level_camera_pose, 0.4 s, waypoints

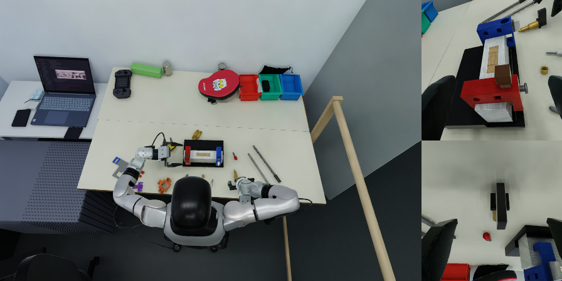R 157 1070 360, -6 89 44, -99 1 -15, 81. L -116 996 463, 94 31 15, 5 29 -95, 81. Camera 1126, 2 88 48, 100 -2 0
R539768340494589544401501485081 L471749366594531515505529405081

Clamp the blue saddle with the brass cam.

R539768339494590543401501485082 L471749366594531515505529405082
